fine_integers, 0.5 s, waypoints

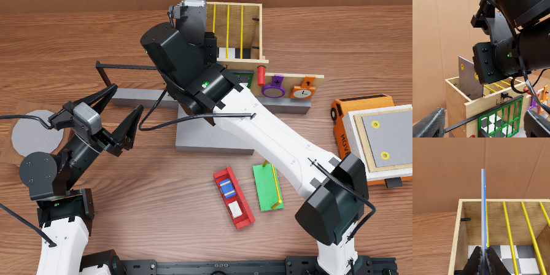R 476 49 287, 91 -9 -42, -8 -100 2, 4. L 311 178 306, 76 -64 14, -65 -76 1, 60. Camera 32 31 893, 33 0 -94, -2 -100 0
47567,4911,28694,25879,-881,16611,382,31082,17759,30631,16726,-5990,19109,5962

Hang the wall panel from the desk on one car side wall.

48300,5877,25660,26300,-1121,15959,0,31082,17759,30632,16726,-5990,19110,5966
